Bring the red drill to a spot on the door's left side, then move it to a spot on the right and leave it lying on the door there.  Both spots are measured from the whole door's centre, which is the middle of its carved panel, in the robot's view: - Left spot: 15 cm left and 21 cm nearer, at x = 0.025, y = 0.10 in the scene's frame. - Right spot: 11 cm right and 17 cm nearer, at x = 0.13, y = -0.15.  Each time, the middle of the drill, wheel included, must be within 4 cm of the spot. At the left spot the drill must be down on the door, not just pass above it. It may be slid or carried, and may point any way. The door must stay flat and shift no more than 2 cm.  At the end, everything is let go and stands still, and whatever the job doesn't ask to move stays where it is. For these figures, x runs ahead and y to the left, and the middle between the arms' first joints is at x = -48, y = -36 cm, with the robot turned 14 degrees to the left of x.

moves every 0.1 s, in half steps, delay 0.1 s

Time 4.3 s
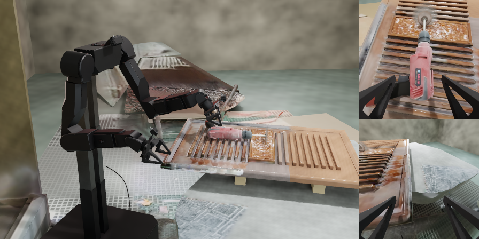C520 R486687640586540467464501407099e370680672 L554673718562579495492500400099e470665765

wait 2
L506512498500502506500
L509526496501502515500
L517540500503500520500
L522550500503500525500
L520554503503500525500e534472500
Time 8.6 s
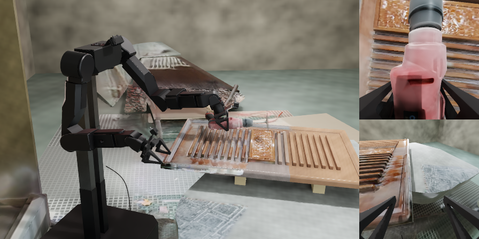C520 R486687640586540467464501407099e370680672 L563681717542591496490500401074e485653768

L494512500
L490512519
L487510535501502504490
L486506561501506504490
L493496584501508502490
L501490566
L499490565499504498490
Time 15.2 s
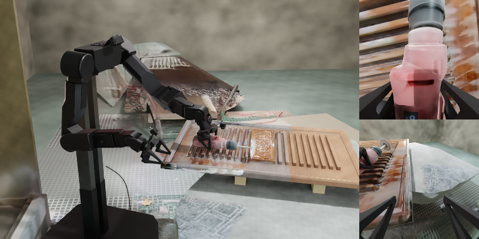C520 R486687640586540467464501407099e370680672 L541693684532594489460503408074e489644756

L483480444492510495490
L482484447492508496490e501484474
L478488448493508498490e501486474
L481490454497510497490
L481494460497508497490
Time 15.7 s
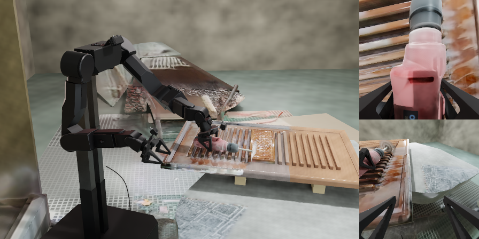C520 R486687640586540467464501407099e370680672 L542694682533593487460501408074e489643755

L478498459497508499490
L476502460497508499490
L474502460498508501490
L473502463498508501490
L471500464498508501490
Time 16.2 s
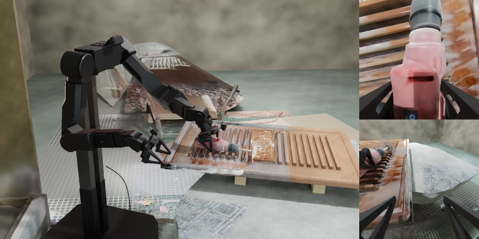C520 R486687640586540467464501407099e370680672 L543694682535593486459501409074e489643755

L471502464499508503490
L471502464499508503490
L471500464499506503490
L473500467497506503490
L473500467496506501490
L473500467496506501490
L474500469497506503490
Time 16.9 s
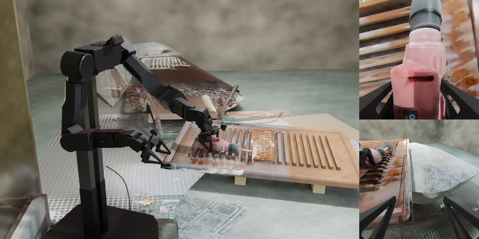C520 R486687640586540467464501407099e370680672 L543694681535592486459502409074e489643754

L478500476
L484502487
L492498495500502500526
L497492497500502500526
L497486497499502498525
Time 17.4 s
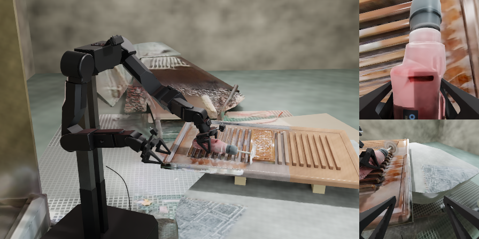C520 R486687640586540467464501407099e370680672 L540694677534593484457500410084e488643752

L498486507501500497506
L497476514
L497466520
L495448526496498489500
L494438534492498479500e518504559
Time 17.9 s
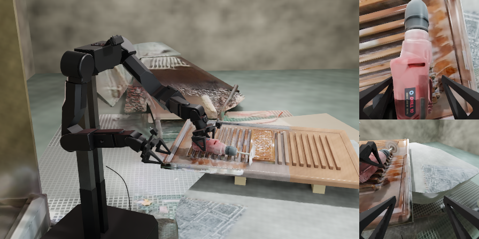C520 R486687640586540467464501407099e370680672 L535687675534593482455499411099e489643753

L488434541488500473500e516508571
L479440546488502473500
L478448544489500476500
L479460540491500482500
L490484531496500489500
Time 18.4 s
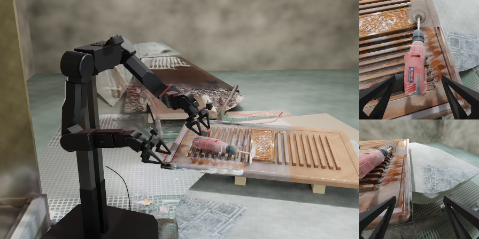C520 R486687640586540467464501407099e370680672 L530669679552581472455498410099e491645763

L502504527
L511516528504496500500e505496519
L512516527506496500500e507496519
L515514529506496498500
L517510528504494499500
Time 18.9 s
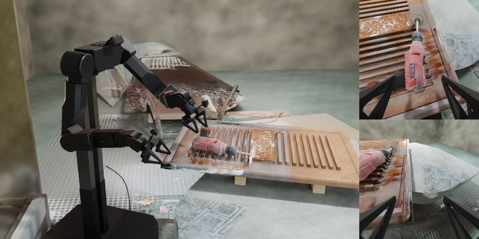C520 R486687640586540467464501407099e370680672 L528668680553579470454497411099e491645765

L515506522
L506502511
L501502504
hold
hold
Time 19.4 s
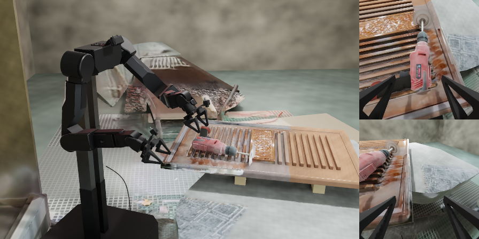C520 R486687640586540467464501407099e370680672 L530669683554579472456499410099e491645767

hold
hold
hold
hold
hold
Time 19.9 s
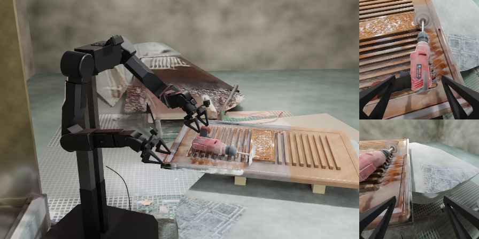C520 R486687640586540467464501407099e370680672 L530669683554579472456499410099e491645767

hold
hold
hold
hold
hold
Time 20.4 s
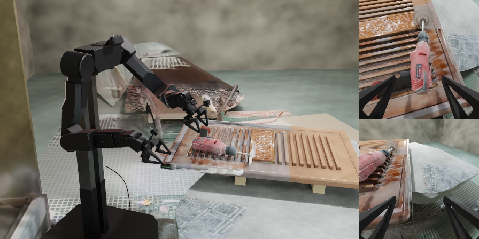C520 R486687640586540467464501407099e370680672 L530669683554579472456499410099e491645767

done
